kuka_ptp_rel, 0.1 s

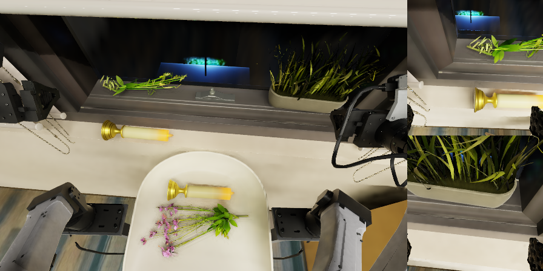R joints -42 28 45 -58 -35 -27, 190 -349 240, 84 1 -54, 1 -100 -1, 94. L joints 32 36 62 -66 28 21, 190 335 300, 82 -4 -57, -5 -100 0, 94. Camera -79 -23 573, 54 2 -84, 2 -100 -1

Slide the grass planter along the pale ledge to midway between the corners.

L: PTP_REL {A1 -9.06, A2 -1.09, A3 -1.68, A4 2.36, A5 -4.64, A6 -3.29}
